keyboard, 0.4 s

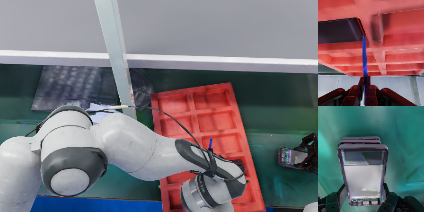R 514 1081 355, -38 92 8, -23 -1 -97, 65. L 179 1034 361, 6 54 84, -100 1 6, 8. Camera 1130, -1 88 47, 100 1 0

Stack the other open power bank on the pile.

R> x20 L> r1 x8
